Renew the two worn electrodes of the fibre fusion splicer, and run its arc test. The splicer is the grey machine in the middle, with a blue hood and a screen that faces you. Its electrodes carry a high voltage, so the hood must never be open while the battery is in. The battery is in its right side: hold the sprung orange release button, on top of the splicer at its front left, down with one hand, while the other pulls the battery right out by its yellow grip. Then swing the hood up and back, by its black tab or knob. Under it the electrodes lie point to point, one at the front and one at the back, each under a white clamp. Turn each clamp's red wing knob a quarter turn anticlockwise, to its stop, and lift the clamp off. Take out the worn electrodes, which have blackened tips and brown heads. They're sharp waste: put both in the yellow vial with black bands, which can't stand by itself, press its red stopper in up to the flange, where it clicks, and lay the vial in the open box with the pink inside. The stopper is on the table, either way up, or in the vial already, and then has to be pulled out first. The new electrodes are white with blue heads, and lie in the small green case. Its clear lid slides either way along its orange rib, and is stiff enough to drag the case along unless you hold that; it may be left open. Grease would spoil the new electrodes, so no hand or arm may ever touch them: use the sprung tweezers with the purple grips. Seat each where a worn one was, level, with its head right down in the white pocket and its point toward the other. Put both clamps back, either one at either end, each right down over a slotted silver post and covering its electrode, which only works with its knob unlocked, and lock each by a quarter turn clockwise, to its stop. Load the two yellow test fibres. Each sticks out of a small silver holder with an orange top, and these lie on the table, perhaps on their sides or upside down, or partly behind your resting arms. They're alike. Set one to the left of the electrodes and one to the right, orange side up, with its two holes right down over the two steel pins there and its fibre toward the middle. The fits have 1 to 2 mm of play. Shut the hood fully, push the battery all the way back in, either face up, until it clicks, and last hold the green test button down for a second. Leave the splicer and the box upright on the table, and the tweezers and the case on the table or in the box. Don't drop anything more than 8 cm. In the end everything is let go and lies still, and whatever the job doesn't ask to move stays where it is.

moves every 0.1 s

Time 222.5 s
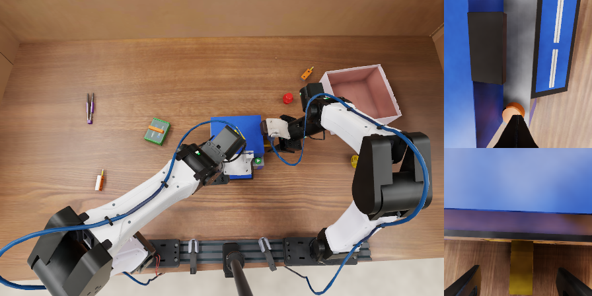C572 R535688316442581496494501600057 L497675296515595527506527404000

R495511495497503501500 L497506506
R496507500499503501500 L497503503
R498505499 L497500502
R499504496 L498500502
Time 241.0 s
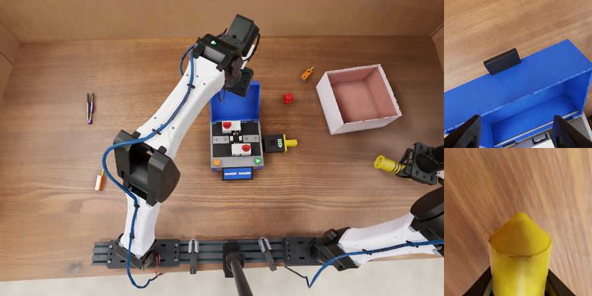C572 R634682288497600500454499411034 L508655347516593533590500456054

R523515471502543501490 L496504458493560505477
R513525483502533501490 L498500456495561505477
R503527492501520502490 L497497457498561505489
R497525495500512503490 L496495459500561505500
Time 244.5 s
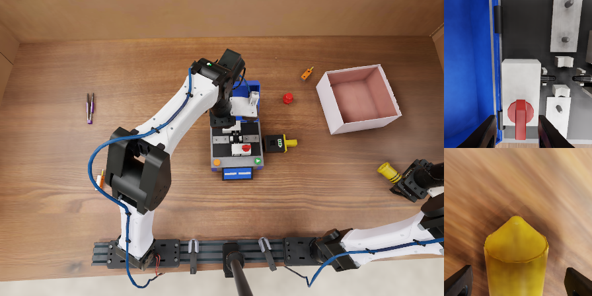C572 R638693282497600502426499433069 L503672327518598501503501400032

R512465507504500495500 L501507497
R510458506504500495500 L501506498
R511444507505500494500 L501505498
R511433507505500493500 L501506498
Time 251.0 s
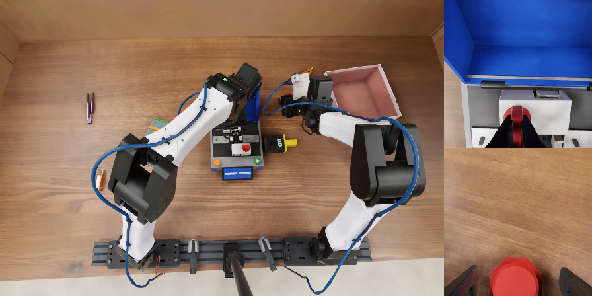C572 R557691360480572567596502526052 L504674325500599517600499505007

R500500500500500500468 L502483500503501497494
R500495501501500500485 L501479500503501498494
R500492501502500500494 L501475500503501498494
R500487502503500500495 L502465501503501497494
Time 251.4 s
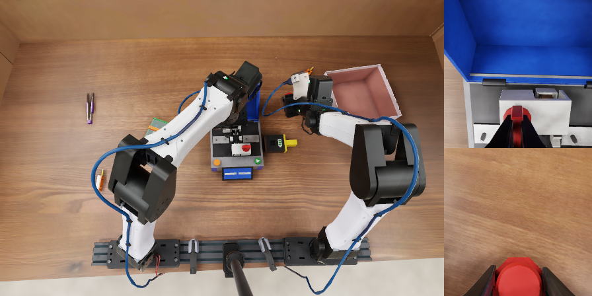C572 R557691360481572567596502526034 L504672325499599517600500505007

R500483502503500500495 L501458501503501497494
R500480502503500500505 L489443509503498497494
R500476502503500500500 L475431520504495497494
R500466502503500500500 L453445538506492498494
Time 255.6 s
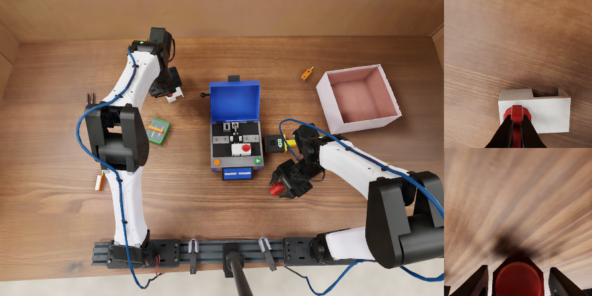C572 R541694279460588474553499415053 L455687361496599516594498535007

R500499501501500500514 L486506496498498502494
L486506496498498502494
L486506496498498502494
L486506496498498502494
R499496506502500501500 L486506496498498502494
R498494510504500501500 L486506496498498502494
R498491513505500501500 L486506496498498502494
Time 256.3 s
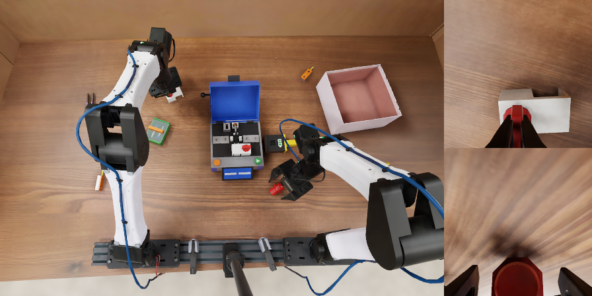C572 R542694279460588475553499415060 L455687361496599516594498535007

R497488515506500501500 L486506496498498502494
R497486514506500501500 L486506496498498502494
R498484511504500501500 L486506496498498502494
R498479508 L486506496498498502494
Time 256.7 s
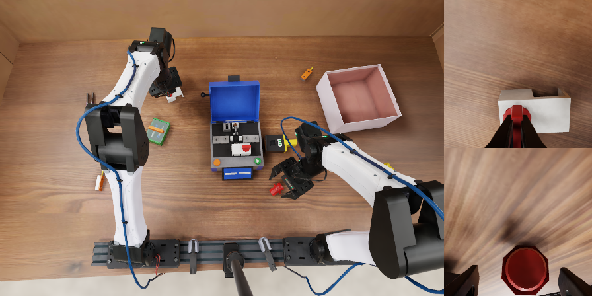C572 R541690280460589477553502415060 L455687361496599516594498535007

R498474508 L486506496498498502494
R498462509504500501500 L486506496498498502494
R498453509504500501500 L486506496498498503494
R489447520508487496500 L486506496498498503494
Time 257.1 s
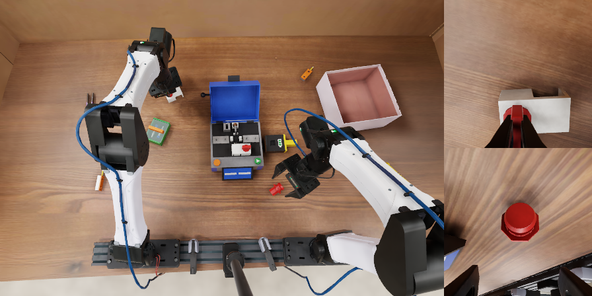C572 R541678280461589476553501415060 L455687361496599516594498535007

R480446531511474492500 L486506496498498503494
R468460544517459488500 L486506496498498503494
R462478549519450485500 L486506496498498502494
R461490550521445483500 L486506496498498502494
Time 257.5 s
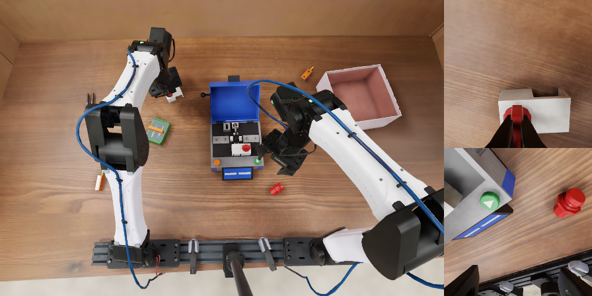C572 R530664293480596480582506443060 L455687361496599516594498535007

R462491552524442484500 L487506496498498502494
R469502546523448488489 L487506496498498503494
R475513539520454491489 L487506496498498503494
R487514525512469493495 L486506496498498503494
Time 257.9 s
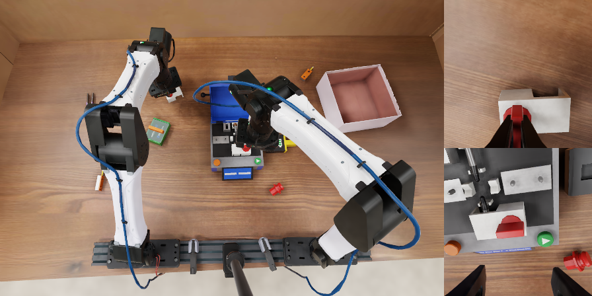C572 R519665306496600496599504490050 L455687361496599516594498535007

R494508514506481494500 L486506496498498503494
R496502509503490497500 L487506496498498503494
R494500508503494499500 L487506496498498503494
R493501506502495499500 L487506496498498503494
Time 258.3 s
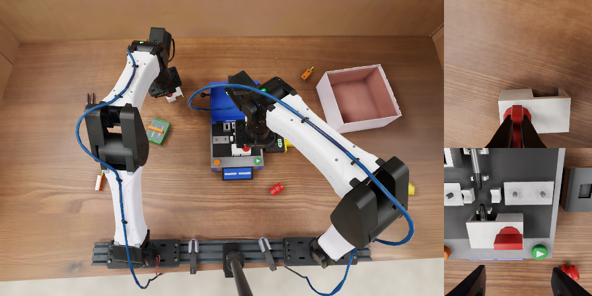C572 R520666308500600499600500500050 L455687361496599516594498535007

R493501506502496499500 L487506496498498503494
R494502504501497500500 L487506496498498503494
R497502502 L487506496498498503494
R498501501 L487506496498498503494
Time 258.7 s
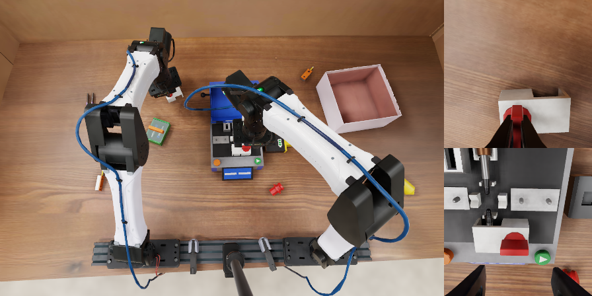C572 R519666309500600500600500503050 L455687361496599516594498535007

L487506496498498503494
L487506496498498503494
L487506496498498503494
L487506496498498503494
R499508500 L487506496498498503494
R497517499 L487506496498498503494
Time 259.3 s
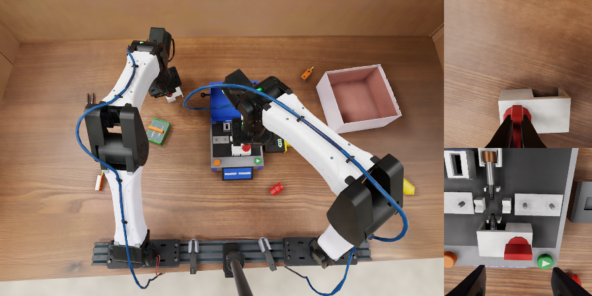C572 R517667311498600502600502503050 L455687361496599516594498535007

R499522496 L487506496498498503494
R504526490496501497500 L487506496498498503494
R506523490496502497500 L487506496498498503494
R507519491497502498500 L487506496498498503494
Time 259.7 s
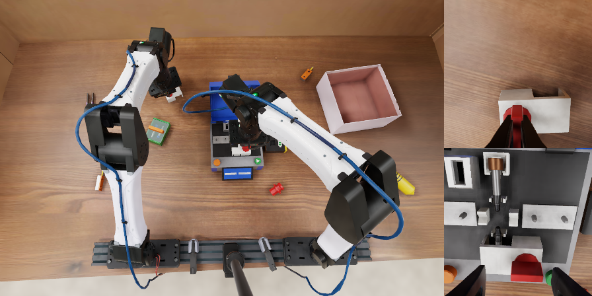C572 R516672311498600503600502504050 L455687361496599516594498535007

R507515491497502498500 L487506496498498503494
R507513491497502498500 L487506496498498503494
R506509492497502498500 L487506496498498503494
R506508492497502498500 L487506496498498503494
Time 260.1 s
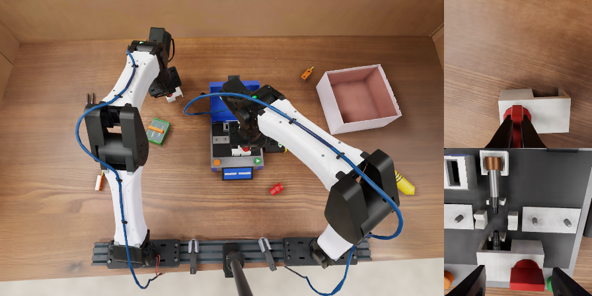C572 R516673311498600503600502504050 L455687361496599516594498535007

R506508492497502498500 L487506496498498503494
R506508492497502498500 L488506496498498503494
R507508492497502498500 L488506496498498503494
R505505494498501498500 L487506496498498503494
R503502496 L488506496498498503494
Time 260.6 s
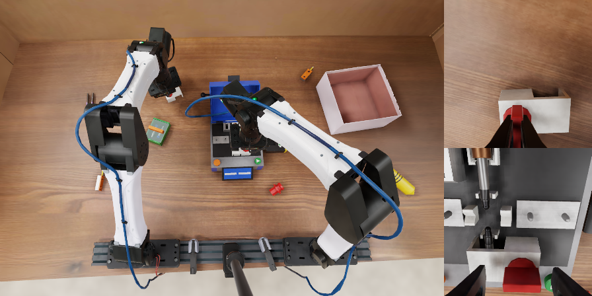C572 R517675309499600501600501503050 L455687361496599516594498535007

R502501498 L488506496498498503494
R502500498 L488506496498498503494
L488506496498498503494
L488506496498498503494
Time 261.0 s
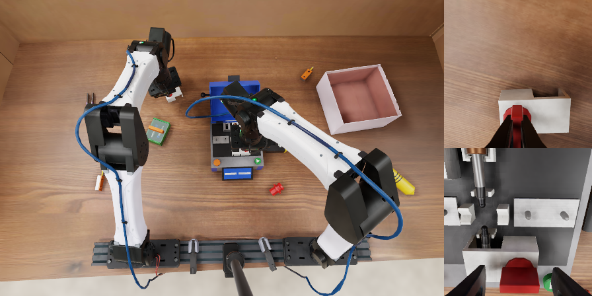C572 R517676309500600501600500502050 L455687361496599516594498535007

L488506496498498503494
L488506496498498503494
R500499500500500500464 L488506496498498503494
R500499500500500501464 L488506496498498503494
R500499500500500501484 L488506496498498503494
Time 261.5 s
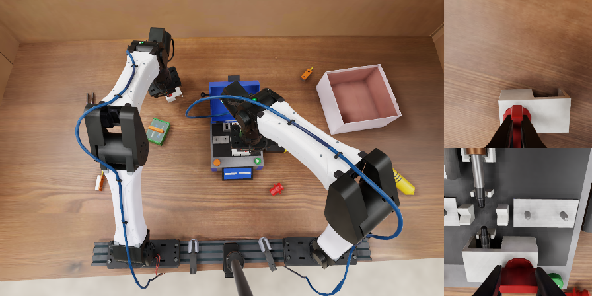C572 R518676309500600501600500502026 L455687361496599516594498535007

R500499500500500501489 L488506496498498503494
R500499500500500500489 L488506496498498503494
R500499500500500500489 L488506496498498502494
R500498500500486500490 L488506496498498503494
R500498500500473500490 L488506496498498503494
R499498500500453500490 L489506496498498503494
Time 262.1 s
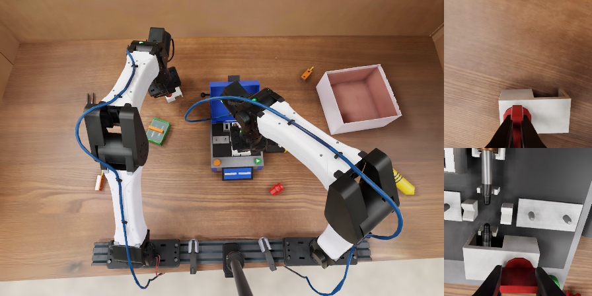C572 R517676309500600501599500516026 L455687361496599516594498535007

R499498501501439500490 L489506496498498502494
R499498501501429500490 L489506496498498503494
R500498501501425499490 L489506496498498503494
R500498501500424499490 L489506496498498502494
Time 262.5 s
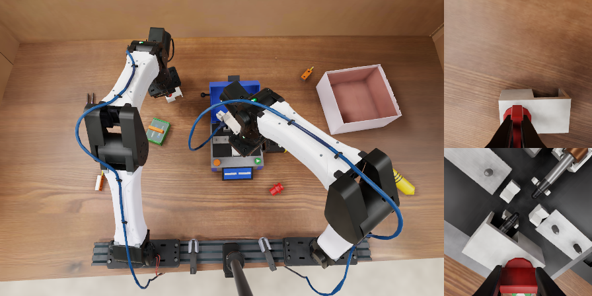C572 R517676308499600500569500573025 L455687361496599516594498535007

R500498501501425499490 L489506496498499503494
R499498502501432500490 L489506496498498503494
R499498502501439499490 L489506496498498502494
R500498502501458499490 L489506496498498502494
